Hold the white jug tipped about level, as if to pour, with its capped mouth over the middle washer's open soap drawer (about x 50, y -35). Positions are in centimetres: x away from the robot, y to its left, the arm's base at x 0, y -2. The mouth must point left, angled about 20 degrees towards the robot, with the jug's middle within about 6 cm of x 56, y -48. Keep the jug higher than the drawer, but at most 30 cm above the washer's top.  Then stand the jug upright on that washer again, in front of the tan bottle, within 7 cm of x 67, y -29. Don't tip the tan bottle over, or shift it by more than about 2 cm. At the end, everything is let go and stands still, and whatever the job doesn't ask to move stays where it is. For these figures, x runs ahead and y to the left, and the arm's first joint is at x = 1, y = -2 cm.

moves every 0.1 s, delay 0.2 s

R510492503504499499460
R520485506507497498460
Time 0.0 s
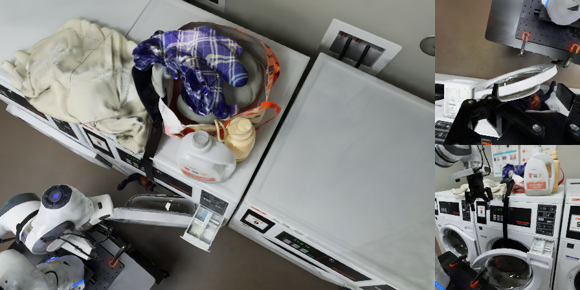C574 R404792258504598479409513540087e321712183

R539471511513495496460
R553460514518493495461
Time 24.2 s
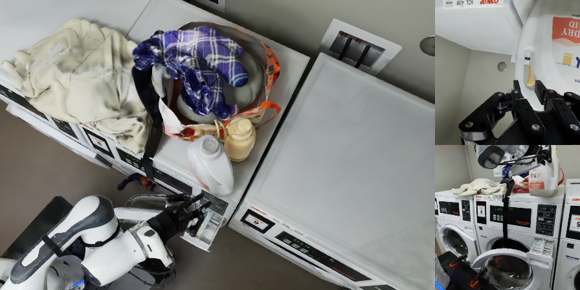C574 R492739279577532555438520575029e352705189

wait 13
R501498500
R501498500
R501498500
hold
hold
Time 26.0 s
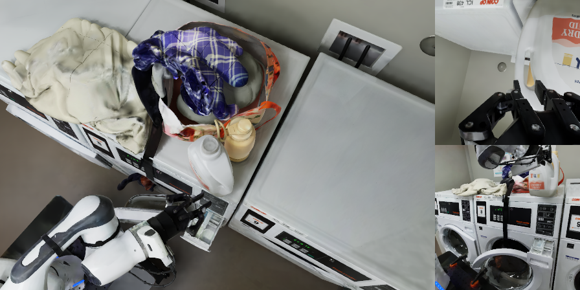C574 R492738279577532555438520576029e352705189

hold
hold
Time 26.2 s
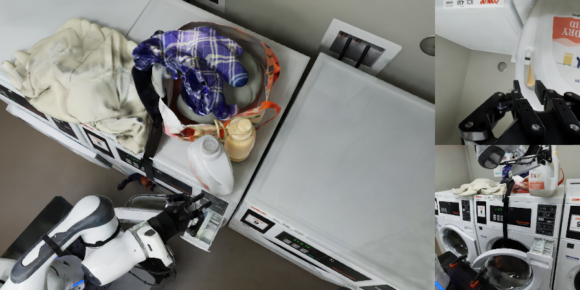C574 R492738279577532555438520576029e352705190

hold
hold
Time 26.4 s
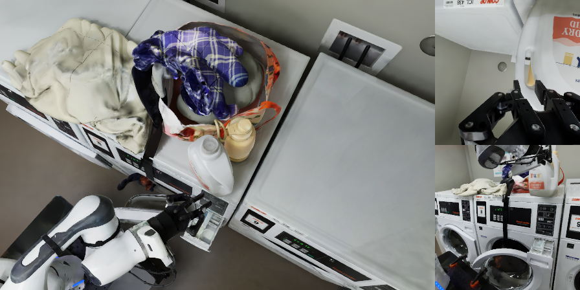C574 R492738279577532555438520576029e352705190

hold
hold
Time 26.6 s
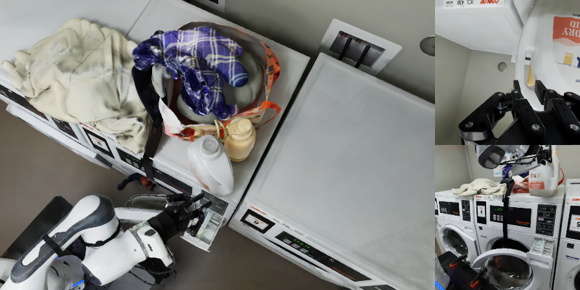C574 R492738279577532555438520576029e352705190

done
